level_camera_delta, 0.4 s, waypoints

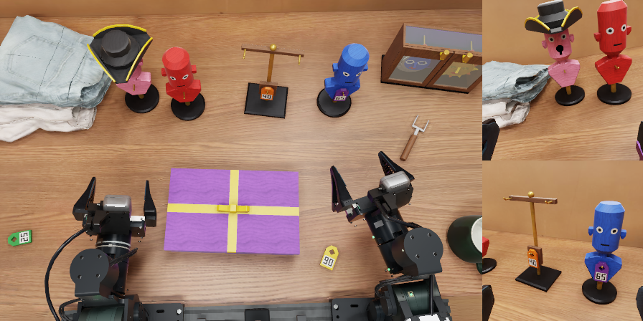R 214 699 234, -32 2 95, 95 2 32, 91. L -221 723 204, -1 11 99, 98 18 -1, 91. Camera 899, 0 94 33, 100 0 0

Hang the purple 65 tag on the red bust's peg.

R509550581485523497500
